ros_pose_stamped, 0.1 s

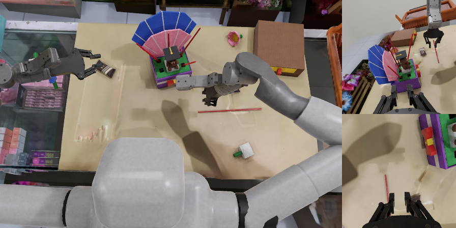R 364 -146 112, 13 25 -96, 99 3 15, 19. L 414 183 260, 33 -91 -25, -93 -26 -27, 20. Camera 2 -45 1040, 31 1 -95, 2 -100 -1
right_pose: {position: {x: 0.3639, y: -0.1456, z: 0.1124}, orientation: {x: -0.681, y: -0.718, z: -0.139, w: 0.039}}
right_gripper: {position: 0.0192}
left_pose: {position: {x: 0.4136, y: 0.1831, z: 0.2600}, orientation: {x: 0.573, y: -0.542, z: 0.547, w: 0.279}}
left_gripper: {position: 0.0196}

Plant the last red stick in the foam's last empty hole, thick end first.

right_pose: {position: {x: 0.3575, y: -0.1749, z: 0.1067}, orientation: {x: -0.671, y: -0.734, z: -0.096, w: -0.038}}
right_gripper: {position: 0.0195}
left_pose: {position: {x: 0.4134, y: 0.1830, z: 0.2603}, orientation: {x: 0.574, y: -0.542, z: 0.547, w: 0.278}}
left_gripper: {position: 0.0197}
